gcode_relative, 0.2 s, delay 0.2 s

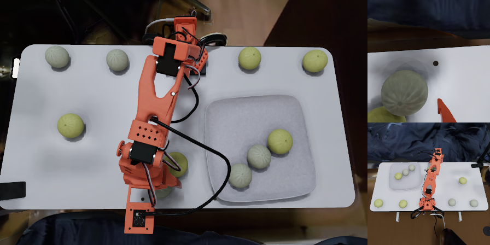R 286 -76 53, 30 -8 -95, -10 -99 6, 67. Camera 269 -19 531, -23 3 -97, 2 100 2

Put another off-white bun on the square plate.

G91 G1 X1.8 Y3.5 Z-3.5 A-0.1 B-0.3 C0.0 S59.2
